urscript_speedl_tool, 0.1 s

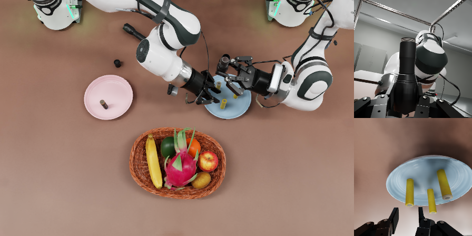R 132 948 416, 70 71 -12, 17 0 99, 36. L 129 776 441, -92 -31 23, 30 -19 94, 37. Camera 1050, -2 94 33, 100 2 0

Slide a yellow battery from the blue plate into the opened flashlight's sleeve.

speedl(in_tool([0.000, -0.001, -0.006, 0.00, 0.00, 0.00]), a=5) # right
rq_move(152) # right
speedl(in_tool([0.000, 0.000, 0.000, 0.00, 0.00, 0.00]), a=5) # left
rq_move(255) # left
